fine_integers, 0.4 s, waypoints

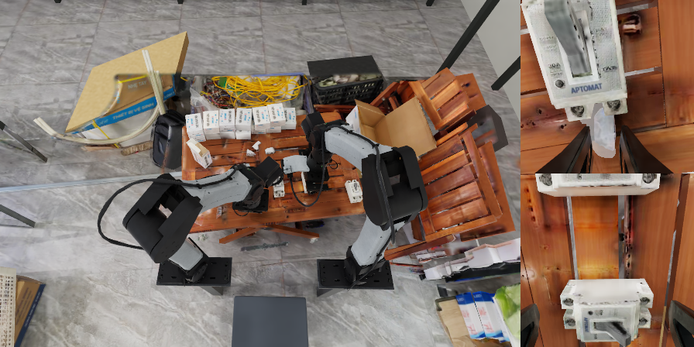R 286 -107 43, -3 12 -99, 99 13 -2, 97. L 198 72 19, 15 0 -99, -4 -100 -1, 23. Camera -136 36 883, 46 1 -89, 2 -100 0
28558,-10717,4292,-20007,-22798,-1045,9741,19833,7191,1948,-31270,652,-2384,2264

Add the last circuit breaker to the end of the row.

29687,-10587,9851,-19990,-22844,-1328,9820,19831,7192,1943,-31269,652,-2382,2358
